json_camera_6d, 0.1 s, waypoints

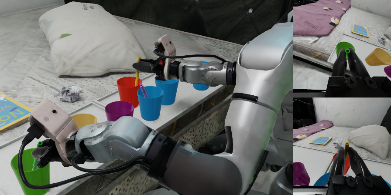R -23 -95 927, -88 -18 45, 48 -41 77, 8. L -199 99 602, -80 17 58, 40 -57 72, 8. Camera 513, 0 -88 -48
{"right": {"position": [-0.023, -0.095, 0.927], "rotation": [-0.046, -0.892, -0.449, 0.478, -0.414, 0.775], "gripper": 0.008}, "left": {"position": [-0.199, 0.099, 0.602], "rotation": [-0.454, -0.804, -0.385, 0.400, -0.570, 0.718], "gripper": 0.008}}

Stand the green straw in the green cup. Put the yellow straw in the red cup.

{"right": {"position": [-0.023, -0.091, 0.927], "rotation": [-0.053, -0.892, -0.448, 0.470, -0.418, 0.777], "gripper": 0.036}, "left": {"position": [-0.199, 0.102, 0.605], "rotation": [-0.453, -0.807, -0.379, 0.404, -0.565, 0.719], "gripper": 0.036}}
